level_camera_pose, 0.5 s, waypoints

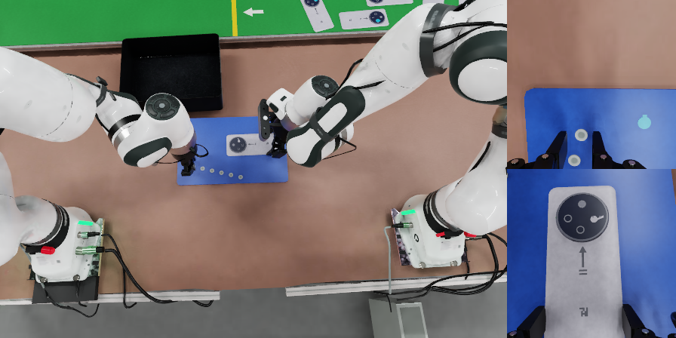R 52 1020 418, -34 94 -1, -5 -1 100, 73. L -191 998 340, 0 100 -2, -3 2 100, 27. Camera 1029, 0 95 31, 100 0 0
R513755354466594499495499600073 L452750335500600498497502600027

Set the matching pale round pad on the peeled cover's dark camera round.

R513755354466594499495499600060 L452752335499600499496501600026
